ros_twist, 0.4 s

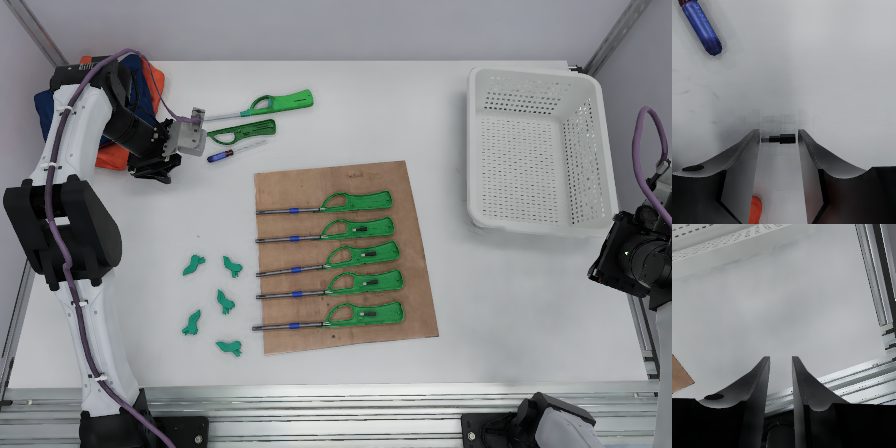R 226 -400 185, 45 -20 -87, -40 -92 0, 20. L 476 322 48, -2 -46 -89, -100 4 0, 28. Camera 10 10 870, 39 -2 -92, -1 -100 1

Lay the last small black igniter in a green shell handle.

right_twist: {linear: {x: 0.000, y: 0.000, z: 0.000}, angular: {x: 0.00, y: 0.00, z: 0.00}}
right_gripper: {position: 0.018}
left_twist: {linear: {x: -0.029, y: -0.207, z: 0.016}, angular: {x: 0.46, y: 0.23, z: 0.70}}
left_gripper: {position: 0.020}
